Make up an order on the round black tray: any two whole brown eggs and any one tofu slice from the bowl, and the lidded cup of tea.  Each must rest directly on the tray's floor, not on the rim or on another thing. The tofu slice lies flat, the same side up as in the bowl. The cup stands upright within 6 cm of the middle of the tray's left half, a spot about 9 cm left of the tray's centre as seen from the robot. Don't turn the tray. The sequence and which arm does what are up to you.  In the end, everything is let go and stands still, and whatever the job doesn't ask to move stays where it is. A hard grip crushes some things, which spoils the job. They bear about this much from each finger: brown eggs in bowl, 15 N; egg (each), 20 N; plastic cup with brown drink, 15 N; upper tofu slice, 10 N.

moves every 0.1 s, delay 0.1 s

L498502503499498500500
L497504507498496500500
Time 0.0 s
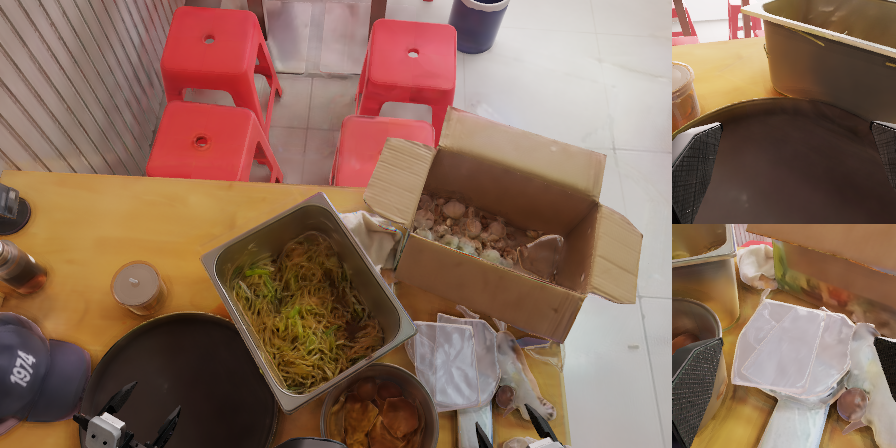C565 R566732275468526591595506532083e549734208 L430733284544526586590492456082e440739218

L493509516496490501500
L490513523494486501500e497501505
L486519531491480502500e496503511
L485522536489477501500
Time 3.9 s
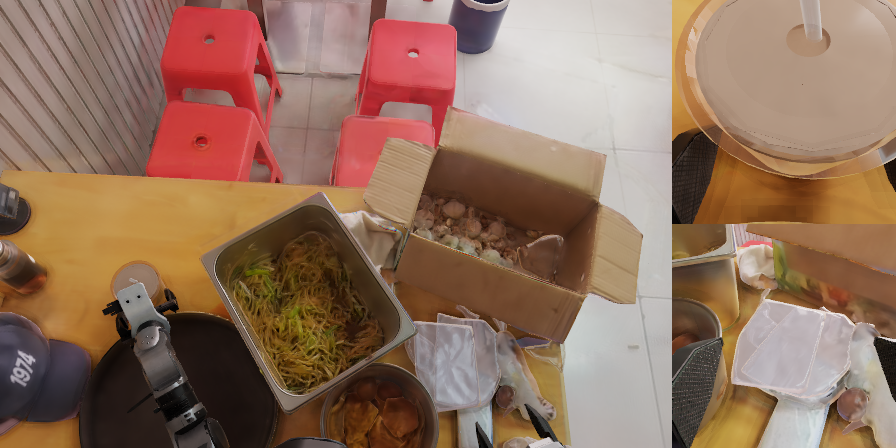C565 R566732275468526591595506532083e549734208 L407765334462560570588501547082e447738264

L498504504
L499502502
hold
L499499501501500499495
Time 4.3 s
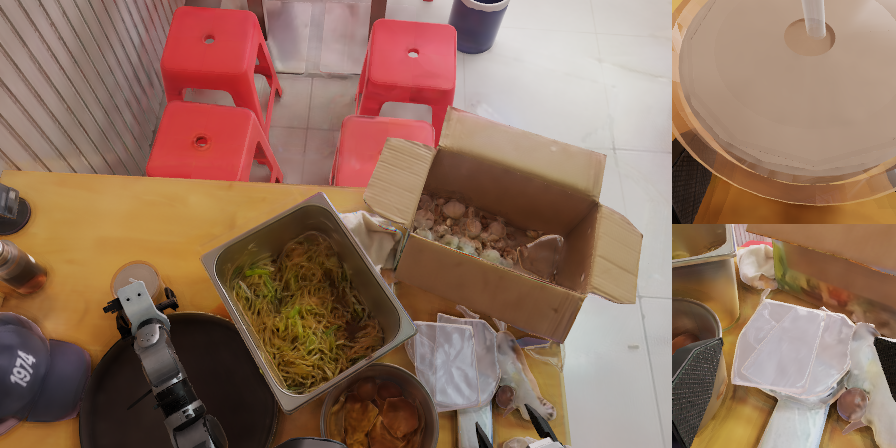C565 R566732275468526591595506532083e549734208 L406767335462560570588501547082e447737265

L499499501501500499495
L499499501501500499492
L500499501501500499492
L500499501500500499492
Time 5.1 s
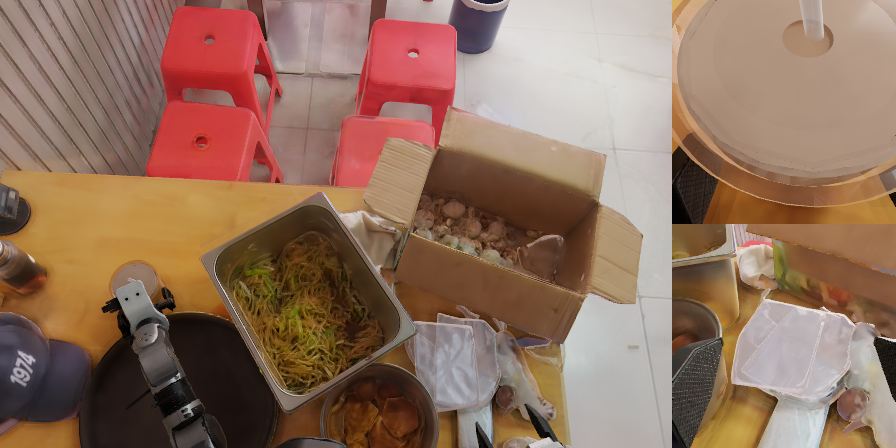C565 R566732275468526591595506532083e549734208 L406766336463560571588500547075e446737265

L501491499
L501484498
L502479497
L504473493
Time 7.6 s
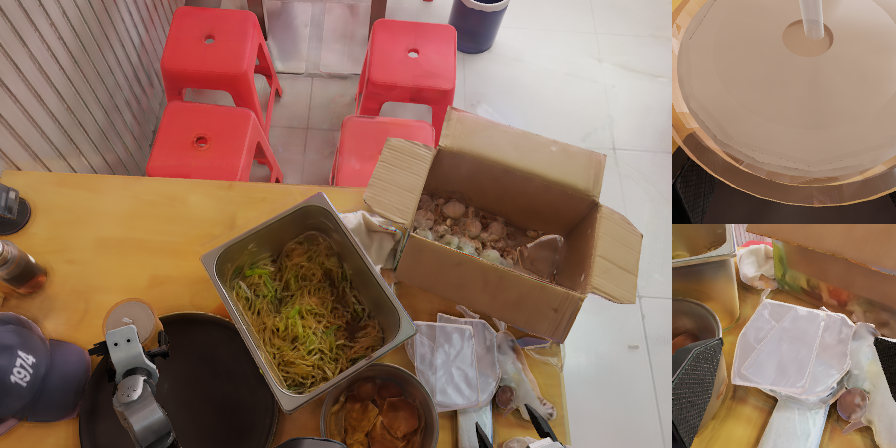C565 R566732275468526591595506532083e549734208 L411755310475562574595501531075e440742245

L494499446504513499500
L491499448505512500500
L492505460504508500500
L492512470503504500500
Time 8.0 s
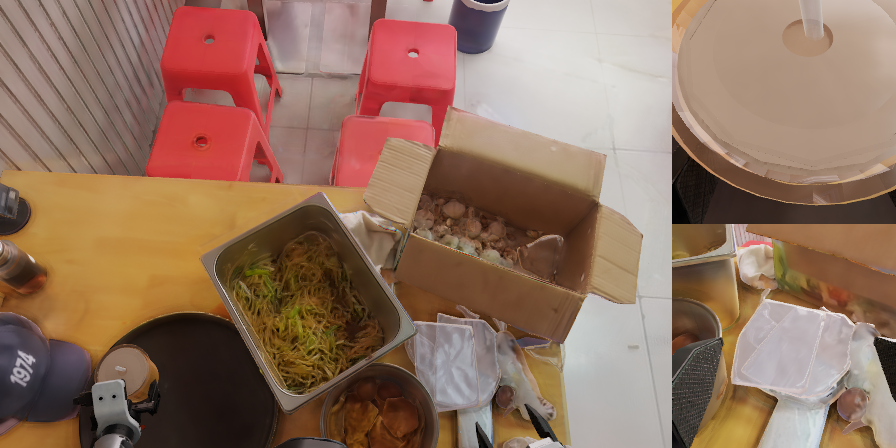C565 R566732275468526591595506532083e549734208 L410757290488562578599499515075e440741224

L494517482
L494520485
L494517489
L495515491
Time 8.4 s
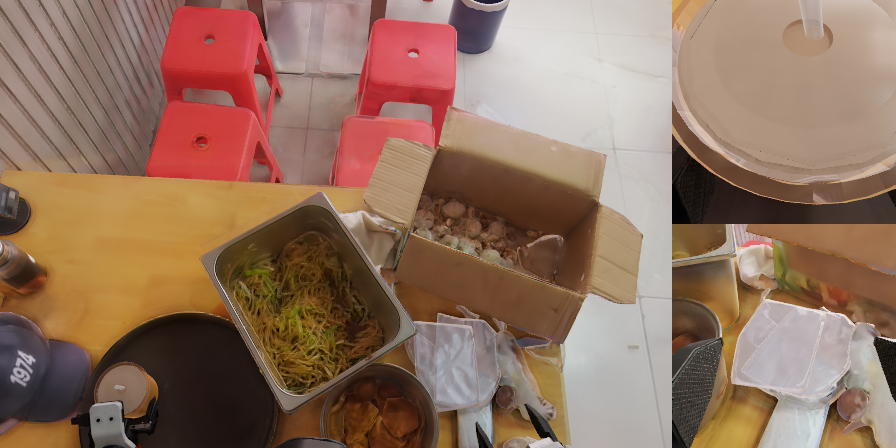C565 R566732275468526591595506532083e549734208 L410762286492559581599497511075e444740217

L494510492
L494508492
L494505492499498501514
L494504492499497500508
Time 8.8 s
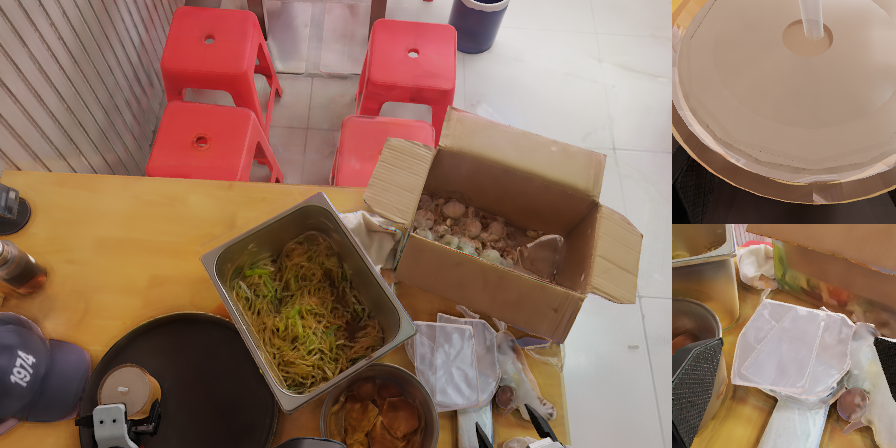C565 R566732275468526591595506532083e549734208 L410765286493558581599497510076e445740217

L494503492499497500505
L494503491498497500500
L494503491498497500500
L495502493
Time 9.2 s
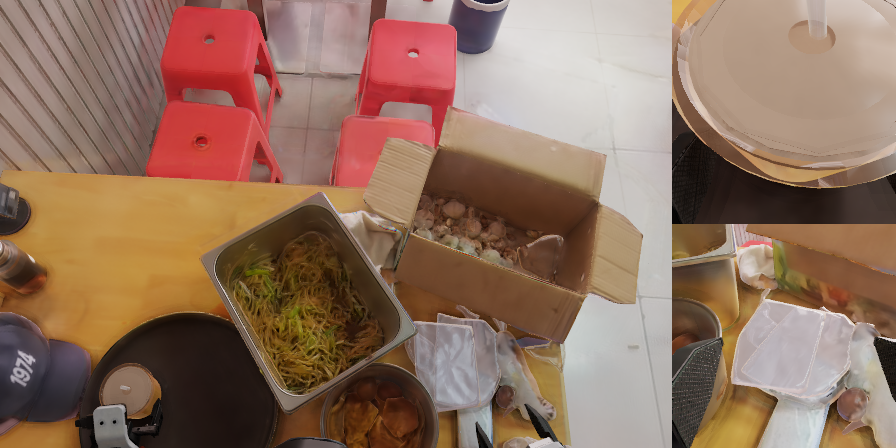C565 R566732275468526591595506532083e549734208 L410765285493558581599498511081e445740217

L496501495
L498501497
hold
hold
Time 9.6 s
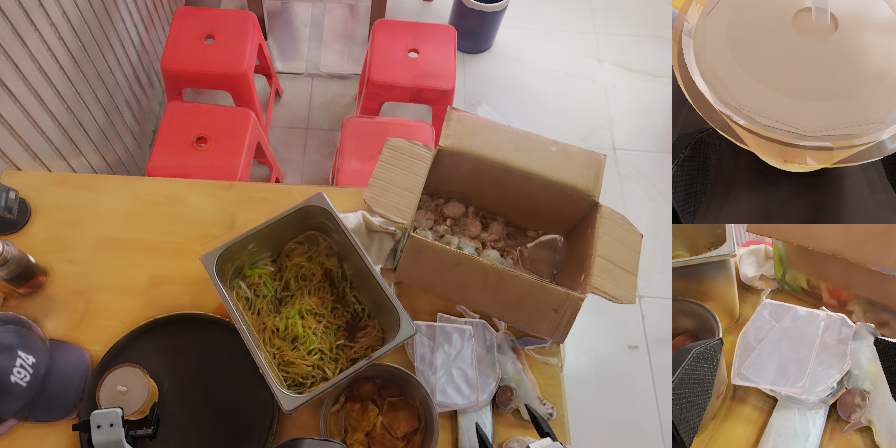C565 R566732275468526591595506532083e549734208 L409765284491559580599498513081e446740216

hold
L501496495
L502493489
L504483479
L507476473
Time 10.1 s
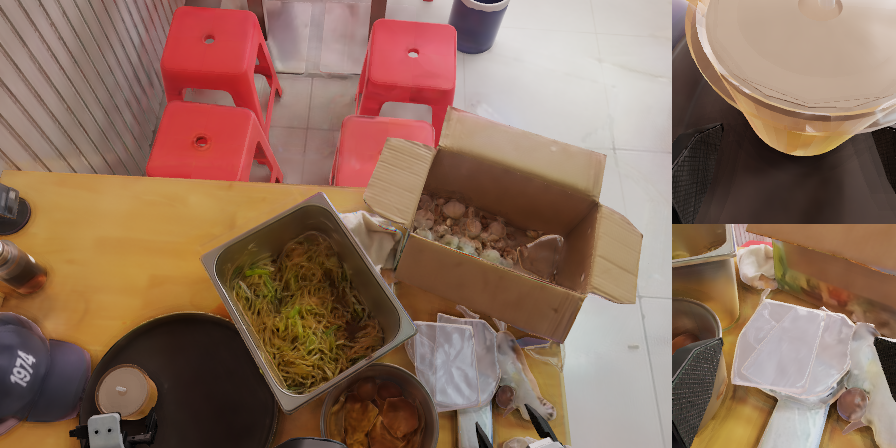C565 R566732275468526591595506532083e549734208 L408765280489560579599499514081e446739214

L505462470505501501500
L502451470507500501500
L517445489509510498500
L533445508510520494500
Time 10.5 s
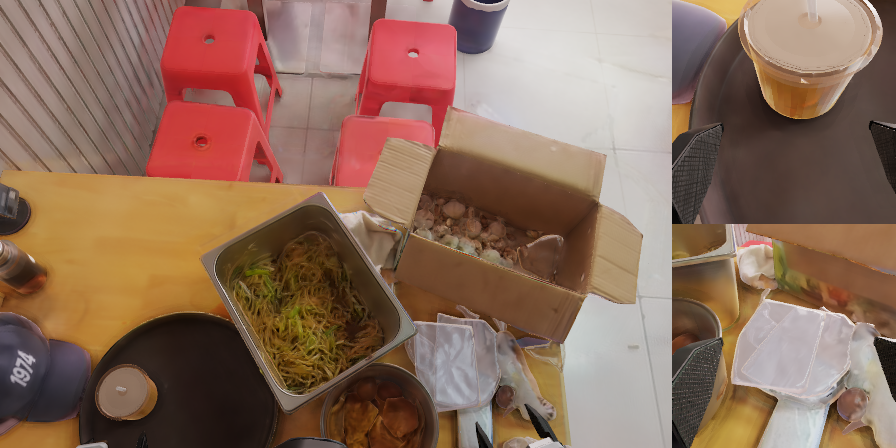C565 R566732275468526591595506532083e549734208 L409753270490557581599498514081e448734207

L551454530509531490500
L559463540507535488500
L564469544506538487500
L565472543505539486500
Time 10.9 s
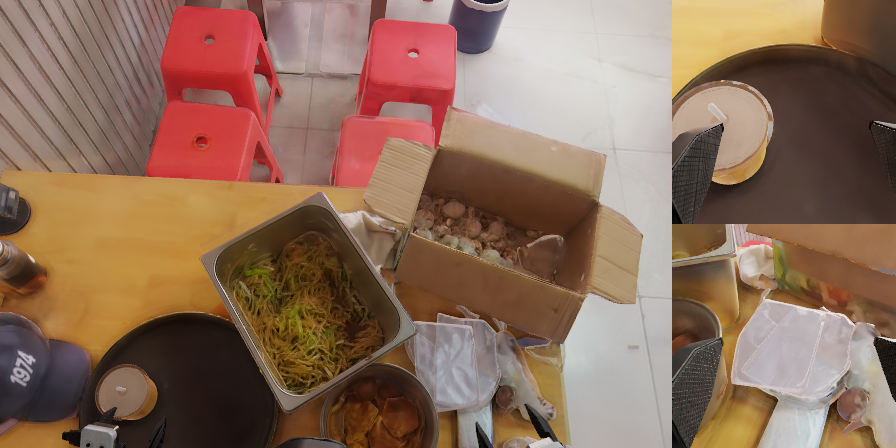C565 R566732275468526591595506532083e549734208 L425736280524547585597490478081e438732211

L565474542504539485500
L563475542503539485500
L564477540502539487500
L564478539502540489500
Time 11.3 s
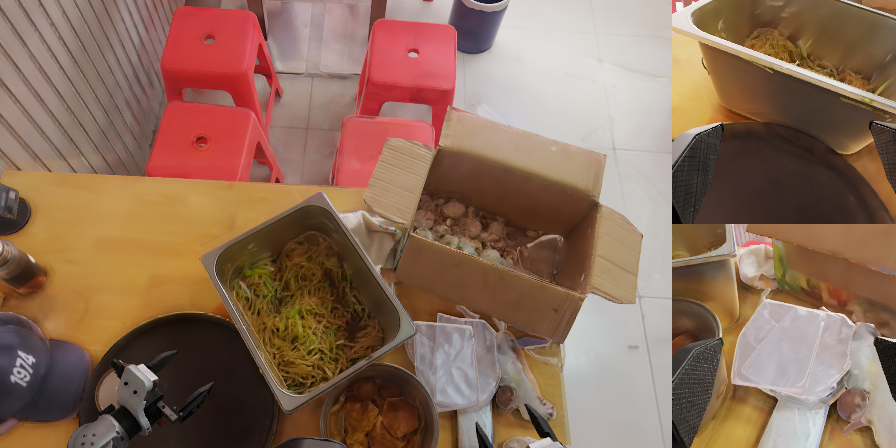C565 R566732275468526591595506532083e549734208 L448725295567534566574481435081e426731231

L568483526504539497500
L570487515507538504500
L570493499510536512492
L567495492514534517492
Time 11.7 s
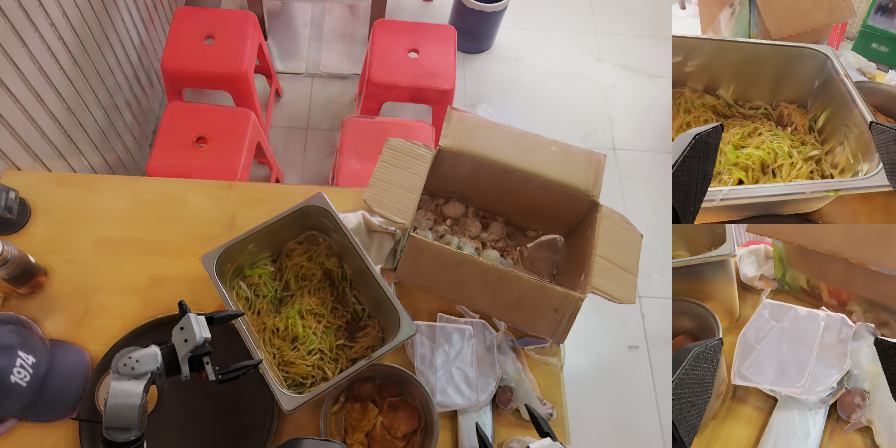C565 R566732275468526591595506532083e549734208 L472717304591528531536487408080e424726254

L564498487516532520490
L564498486517531521494
L561500486518531521493
L559502486518531520495
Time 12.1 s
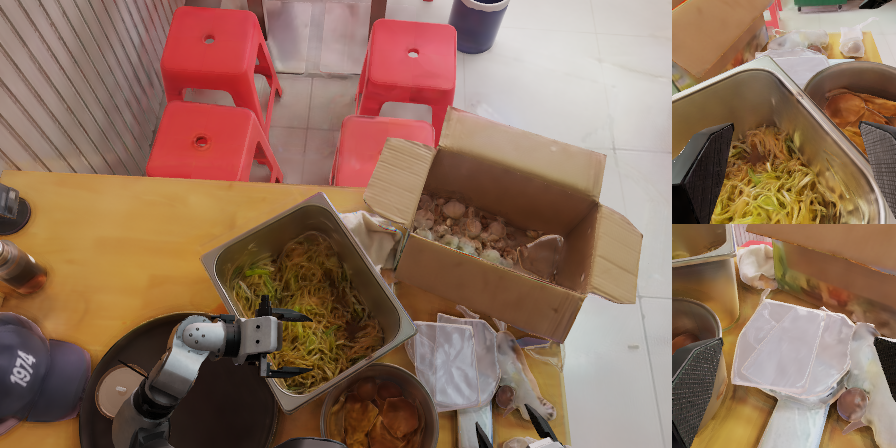C565 R566732275468526591595506532083e549734208 L495714298590544502497511401069e431718271

L548508487518530519495
L540513487519529518500
L528517486521530517500
L523518485522531515500e523478514
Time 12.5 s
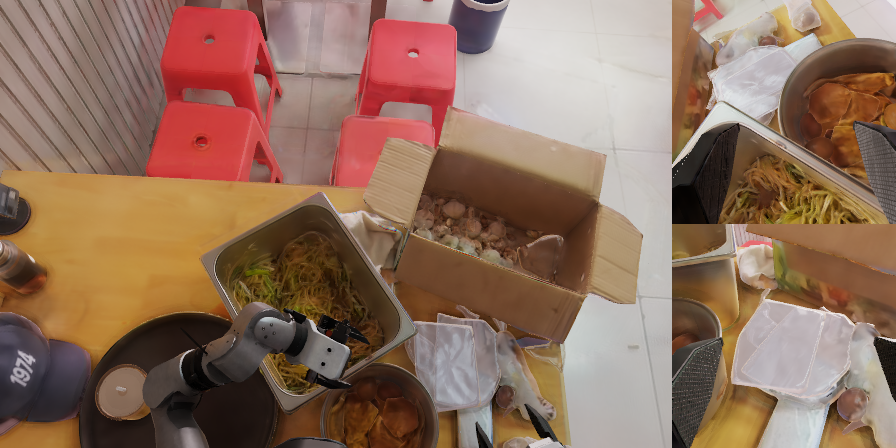C565 R566732275468526591595506532083e549734208 L512716291575563481456528415063e443709283

L518519486523532514500e521479511
L516519485523533514500
L516519485523533514500
L516518487523532513500
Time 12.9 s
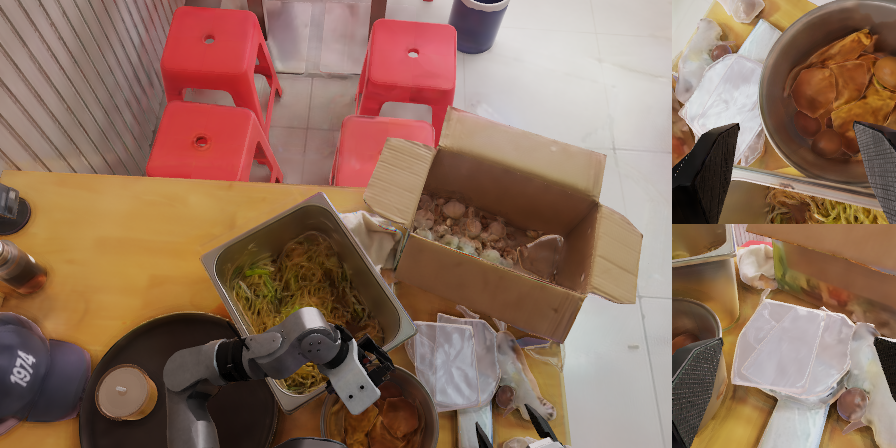C565 R566732275468526591595506532083e549734208 L519724284555579473423536448063e452704286

L516518488523532513500
L516518489524532513500e534475503
L514520492524532513500e535474500
L513522495523532513500
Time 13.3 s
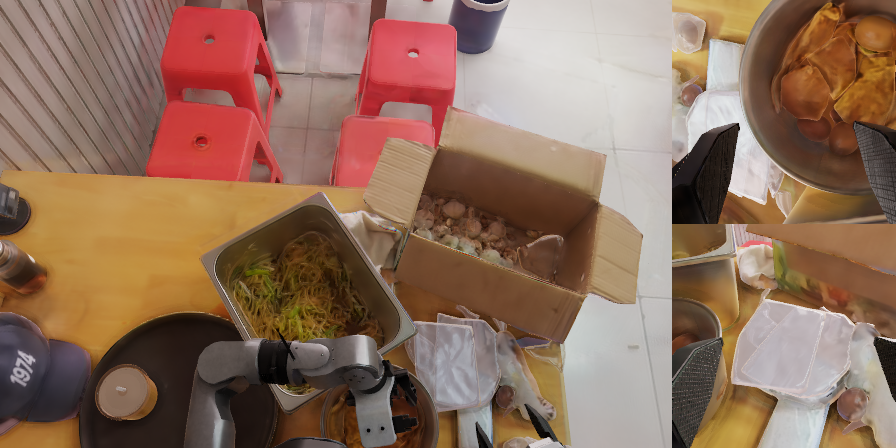C565 R566732275468526591595506532083e549734208 L524731277533592478405532493063e464699287

L512526500522532513500
L510526507523531512500
L507523512521528511500e531487490
L506519513520525510500e528485489
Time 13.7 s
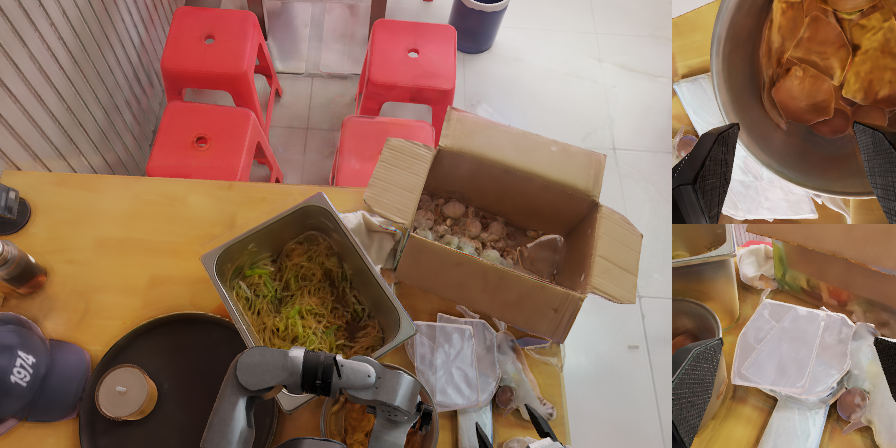C565 R566732275468526591595506532083e549734208 L528741274513599492408515537063e476696285

L504513512514517507500
L504509509510511504500
L503501509506504501500
L503497507505502500500e504491497
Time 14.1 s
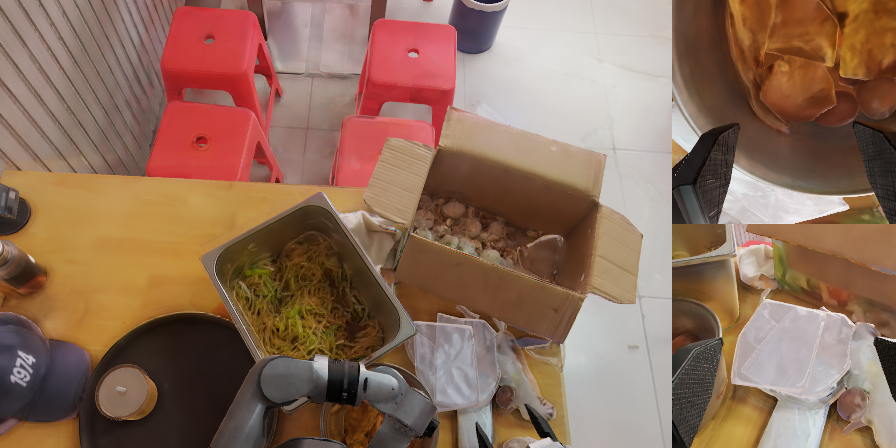C565 R566732275468526591595506532083e549734208 L529747275505600504418502557063e483694282

L503495507503500500500e502490498
L502495506
L502495504
L503494503
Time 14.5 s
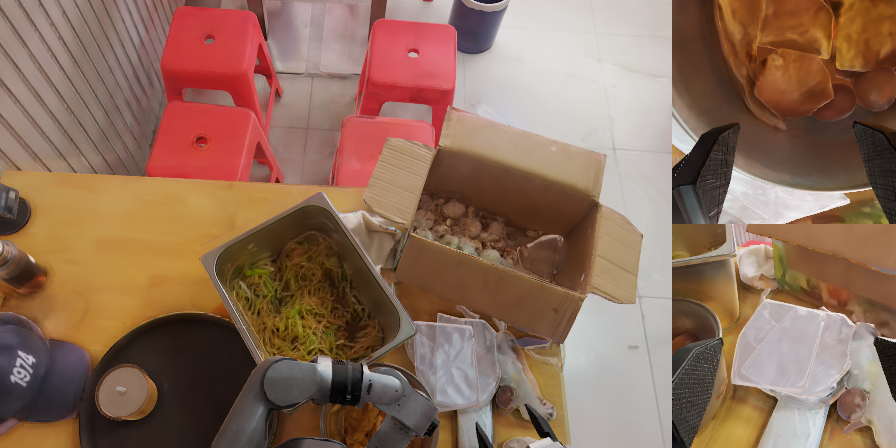C565 R566732275468526591595506532083e549734208 L530747277505600507419500558063e484692281

L502495503
L502497502
L501498500
hold
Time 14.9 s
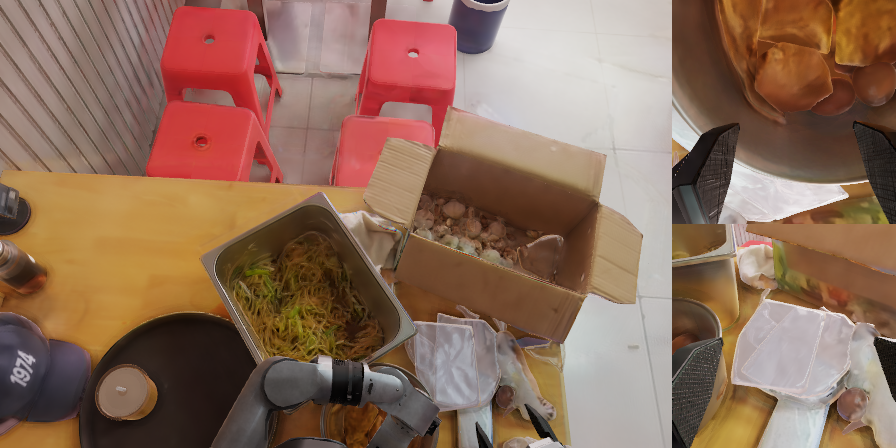C565 R566732275468526591595506532083e549734208 L530746277505600508418500558063e484692281

hold
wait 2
L499505501501500500506
L499510503501499500506
L498523507
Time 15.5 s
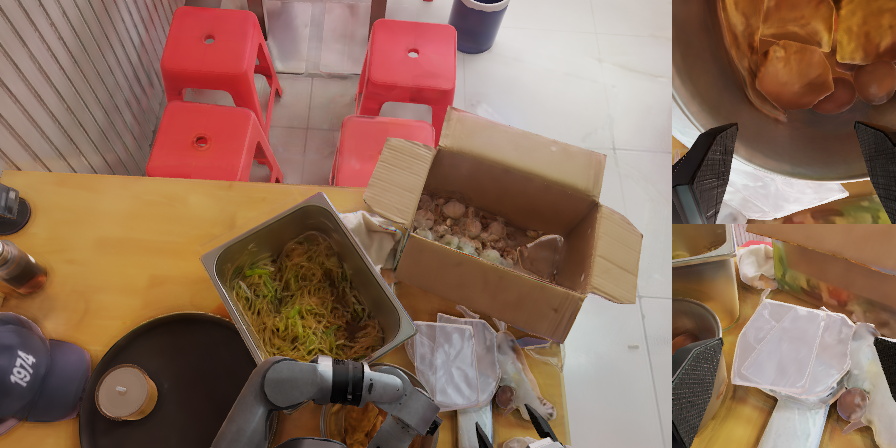C565 R566732275468526591595506532083e549734208 L530746277506600507418501558066e484692281

L497532511
L498533511
L499529510503499500500
L499523507
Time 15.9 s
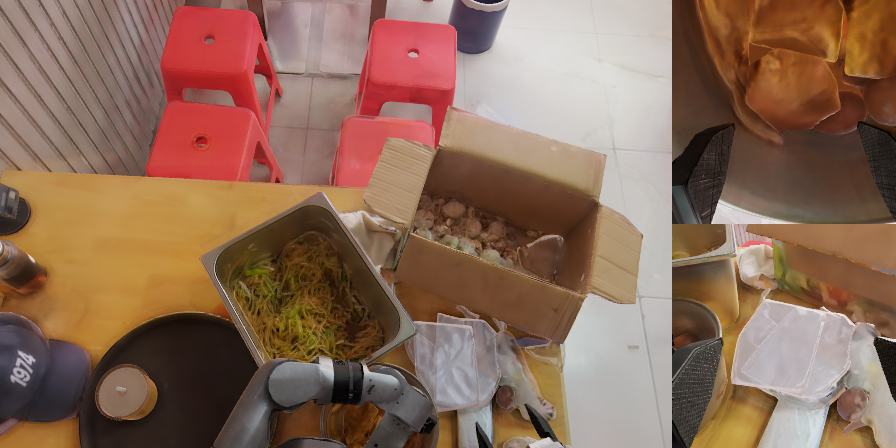C565 R566732275468526591595506532083e549734208 L530755279506600506418502557068e484697281

L499519506
L499514505
L499510504
L499506503
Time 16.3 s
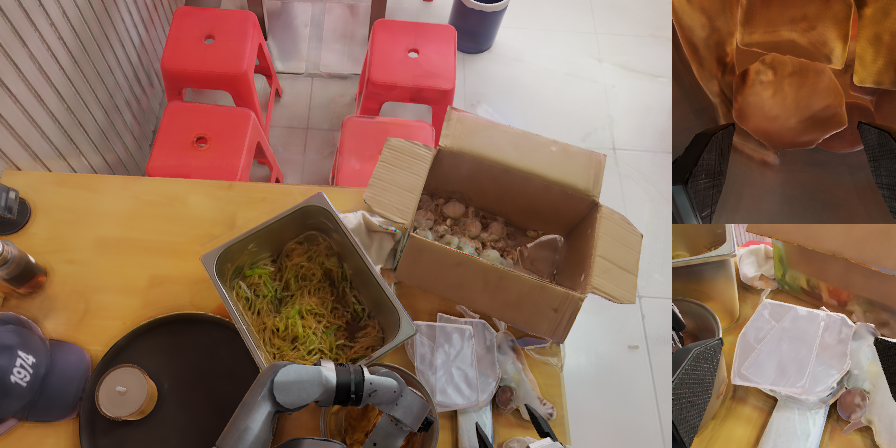C565 R566732275468526591595506532083e549734208 L530761280506600507417501556068e485700281

L499504502
L499503501
L499503501
L499503501
L499503501
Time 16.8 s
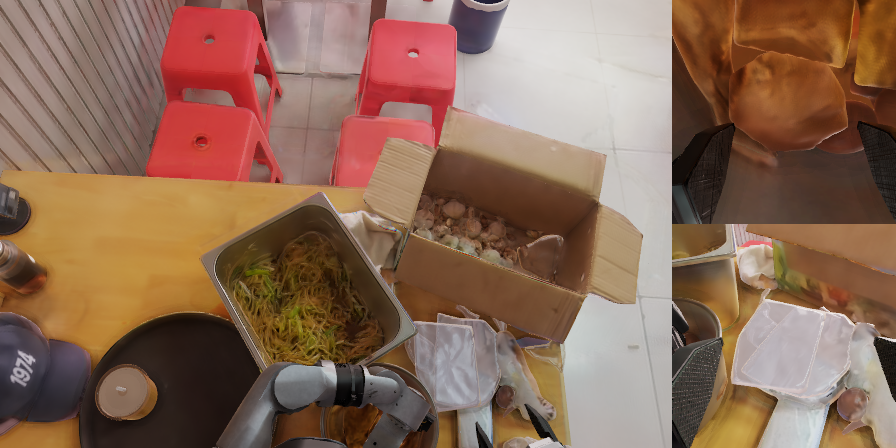C565 R566732275468526591595506532083e549734208 L530762280506599508417501556068e485700281

L499502501
L499502500
L499501500
L499500500
L499499501
L498499501499500500495
L498499502498500500495
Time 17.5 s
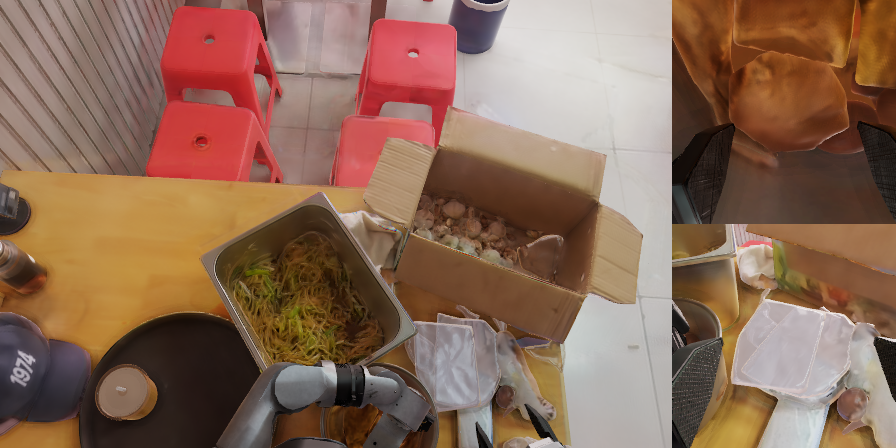C565 R566732275468526591595506532083e549734208 L531762280507599508417501556068e485700281

L498499502499500500495
L499500502
L499501501
L499501501
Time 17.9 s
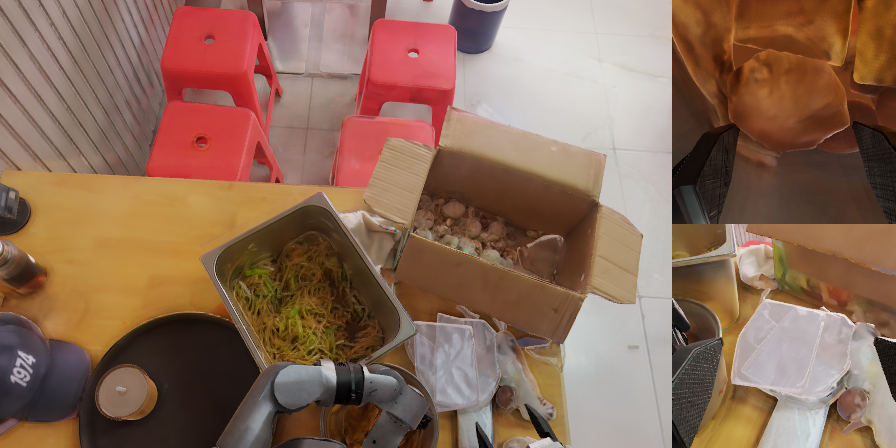C565 R566732275468526591595506532083e549734208 L530762281507600507418502557063e485700281

L499502501
L499502501
L499502501
L499502500
L499502500
L499502500
L499502500
L499502500
L499502500
L499502500
L498501500
L498500500
L496500501
L494500503
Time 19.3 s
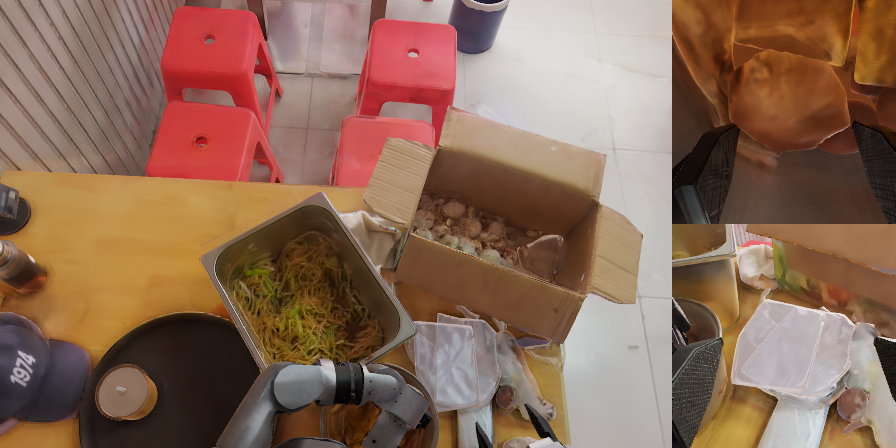C565 R566732275468526591595506532083e549734208 L530762281507600506418502557062e485700281

L493501503
L494501502
L496501501
L497501500
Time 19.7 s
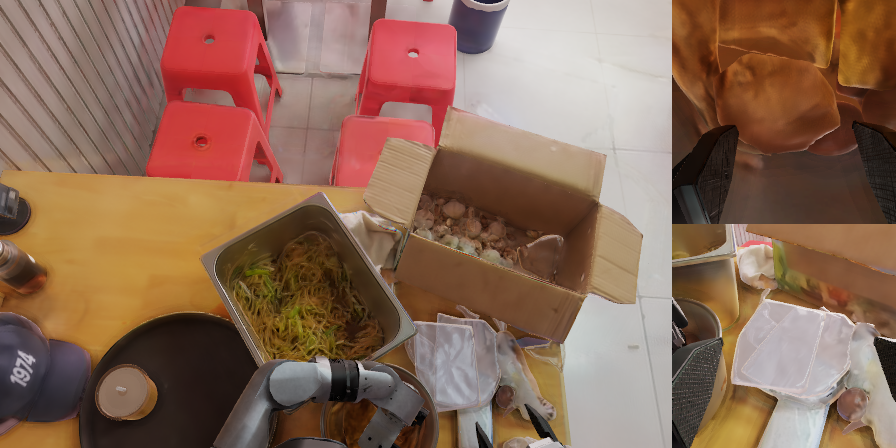C565 R566732275468526591595506532083e549734208 L528762282507600507417502556062e483700282

L498501500
hold
hold
hold
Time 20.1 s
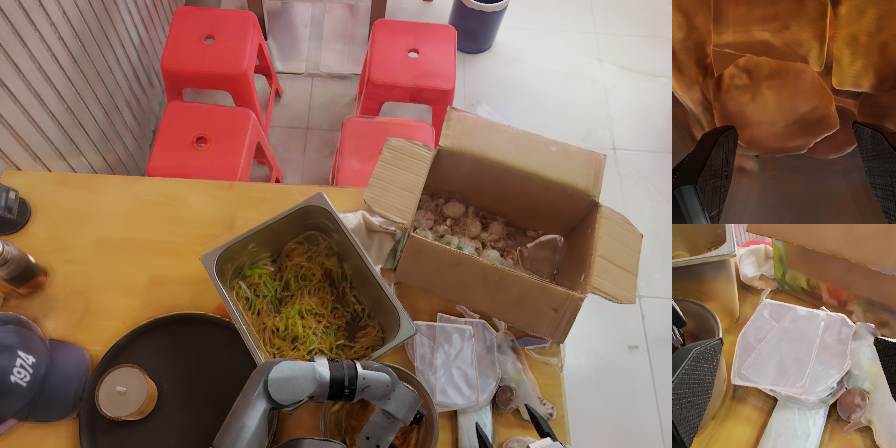C565 R566732275468526591595506532083e549734208 L528762282506600507417501556062e483700282

hold
hold
hold
L500501500500498500500
L501501500500496500500
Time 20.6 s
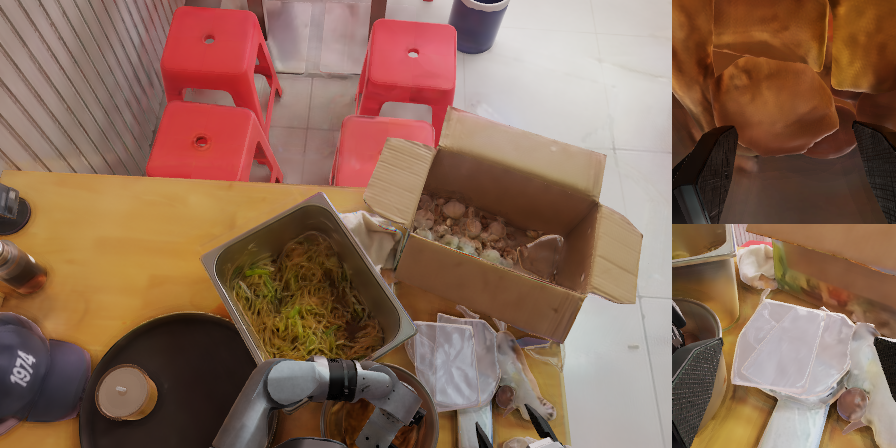C565 R566732275468526591595506532083e549734208 L527762282506600507417501556062e482700282

L501501500500494501500
L502501500500493501500
L501501499500496500495
L501500498499498500495
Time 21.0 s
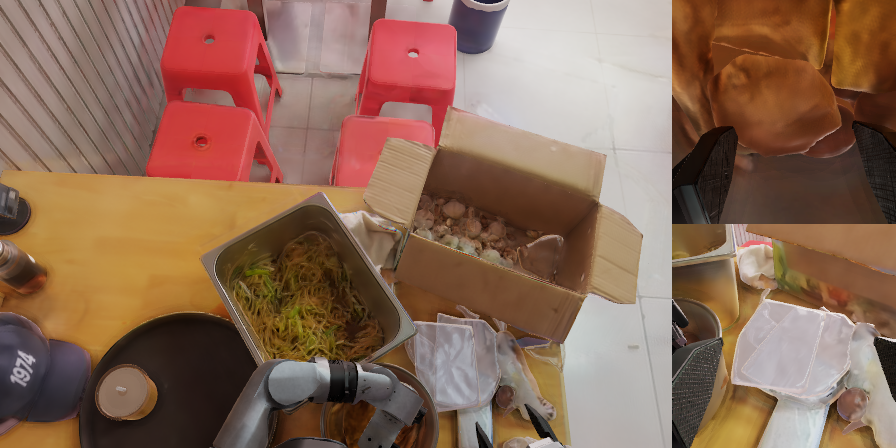C565 R566732275468526591595506532083e549734208 L528763283505599509415500552061e483701282

L501500498499499500495
L501500498499499500495
L501500497499500500495
L501500498499500500495
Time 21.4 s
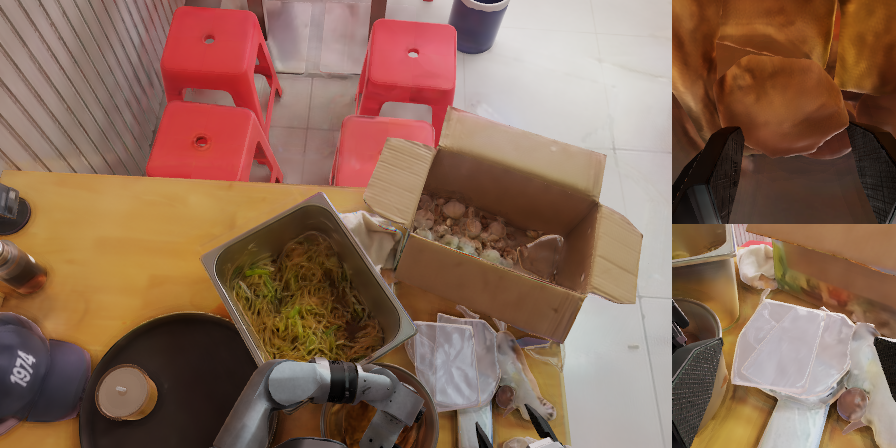C565 R566732275468526591595506532083e549734208 L528763282505599509414500551054e483701282

hold
hold
hold
L500493500
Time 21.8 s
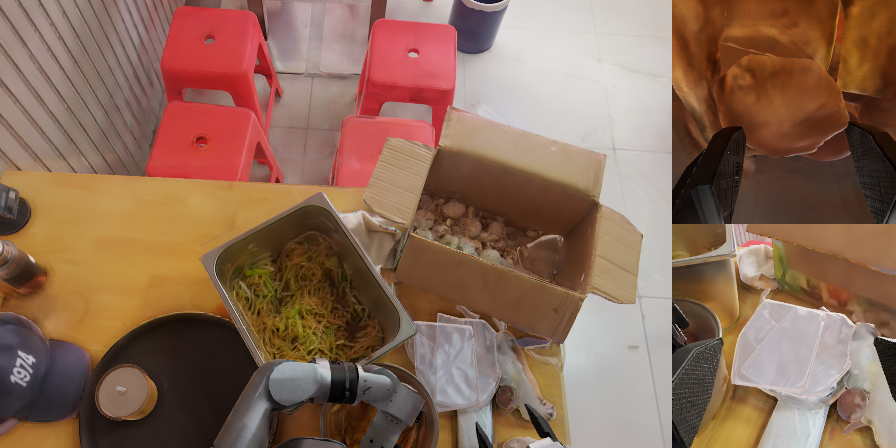C565 R566732275468526591595506532083e549734208 L528763282505600508414500551053e483701282

L500487500
L499474500
L497466499
L494457497
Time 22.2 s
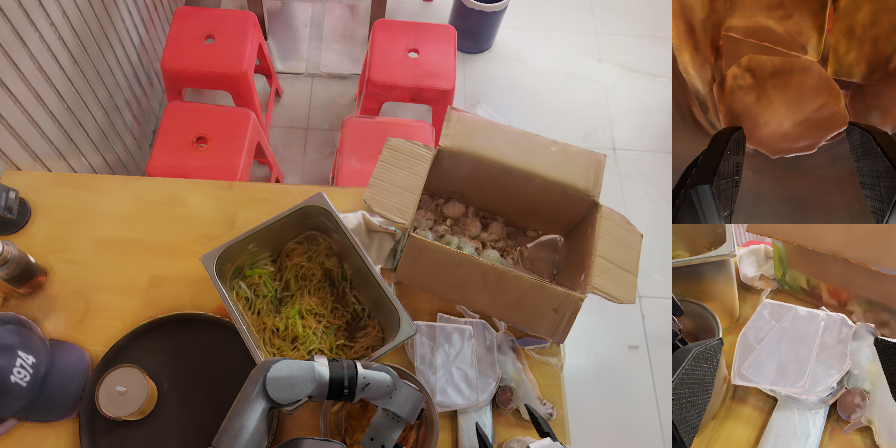C565 R566732275468526591595506532083e549734208 L527758283505599509413500550053e482698283

L492452494
L493460494
L496471494
L499485496
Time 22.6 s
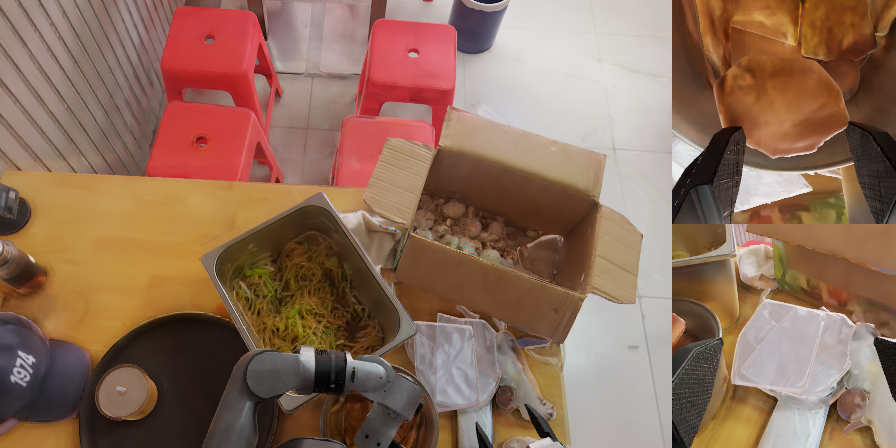C565 R566732275468526591595506532083e549734208 L525744282504600509413499550053e478690284

L500492498e499490498
L500496500e499492498
hold
hold
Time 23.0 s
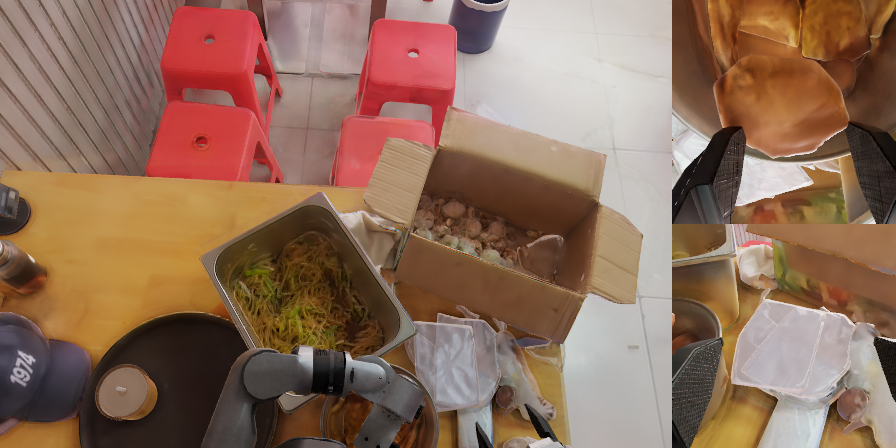C565 R566732275468526591595506532083e549734208 L524741281505600508414500551053e478687283

hold
hold
hold
hold
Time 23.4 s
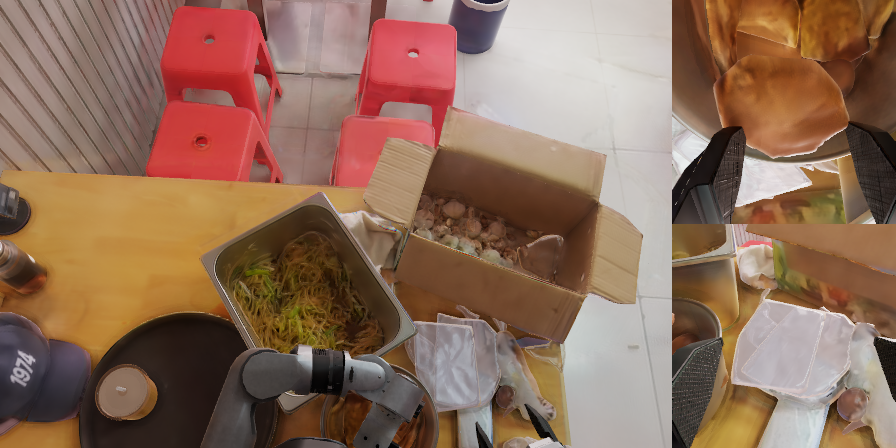C565 R566732275468526591595506532083e549734208 L524741281505600508414500551053e477687283

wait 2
L498497500500496500500
L496494500501492499500
L491486500502482499500
L488480500502475498500
L485475499502467497500e484470492
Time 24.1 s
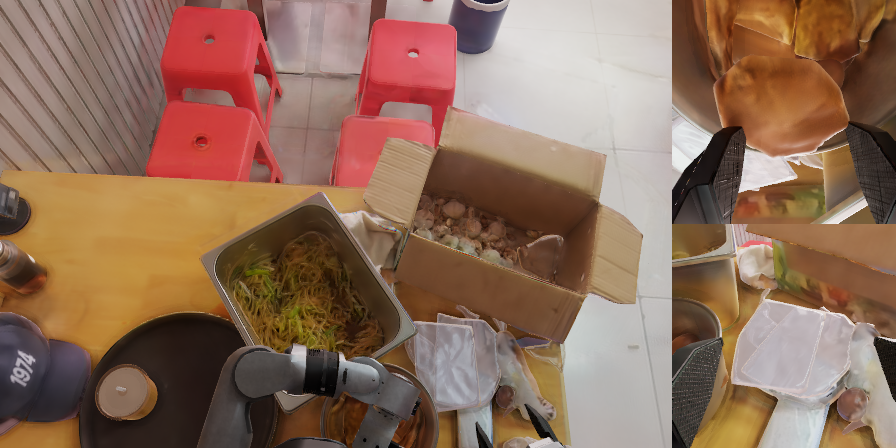C565 R566732275468526591595506532083e549734208 L522738282505599511408500539053e475684283

L483473498503463497500e485467489
L480474498503461498500
L479477498501460498500
L479474499502460497500
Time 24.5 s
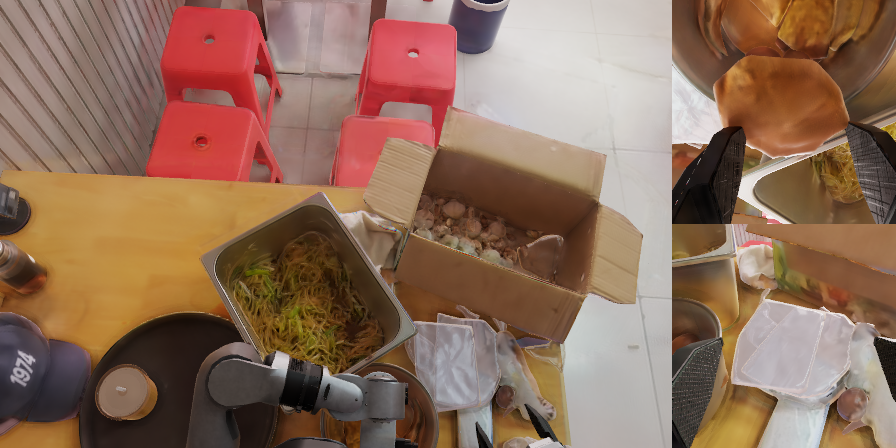C565 R566732275468526591595506532083e549734208 L516728283502599517400503499053e469673280

L478474500502460497500
L465477501502460498500e480476482
L453481503502460498500e471478480
L434492505501465500500
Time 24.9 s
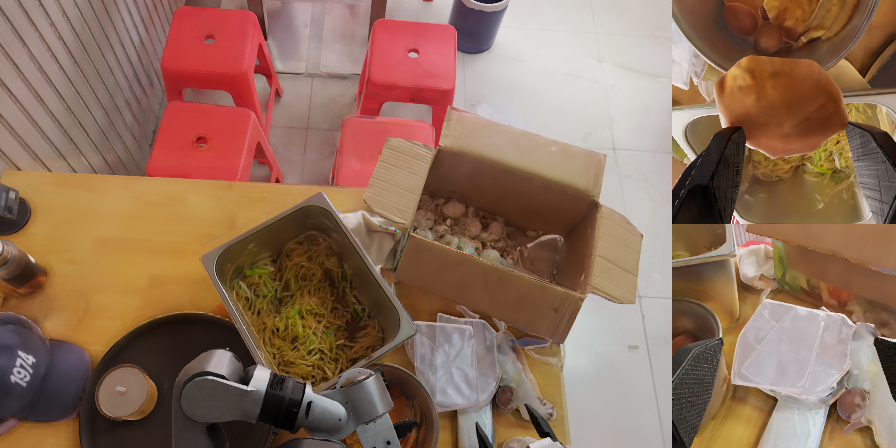C565 R566732275468526591595506532083e549734208 L506718284497598521411507454053e462666275

L423504505499471502500
L417514505498479503500
L418520503498485505500
L424532500497492505500
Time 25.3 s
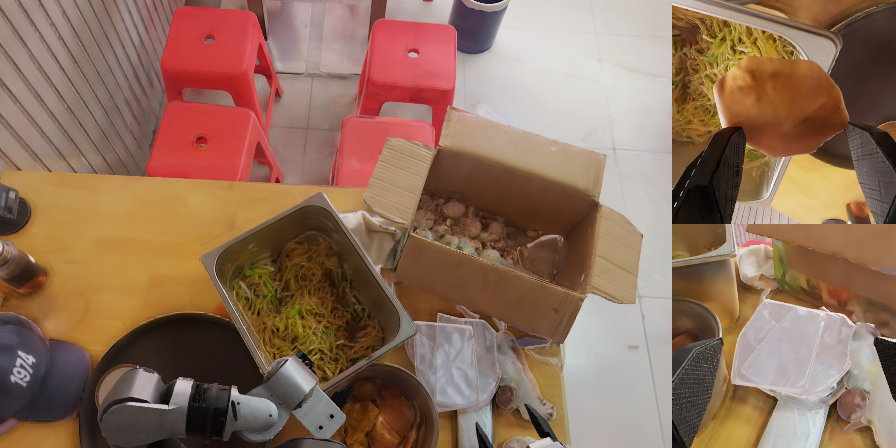C565 R566732275468526591595506532083e549734208 L480717286492598518433508426053e442665268

L430543496497497504500
L443557488496503503500
L453565484496507503500
L466572479495512502500
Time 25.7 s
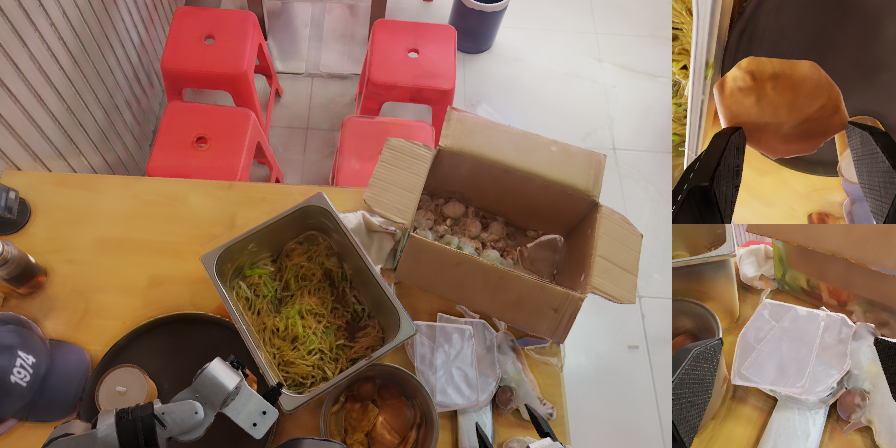C565 R566732275468526591595506532083e549734208 L457732284491599512439505421053e422678257

L472574478495514501500
L479567479496514501500
L482559482497512500500
L488548490499508500500
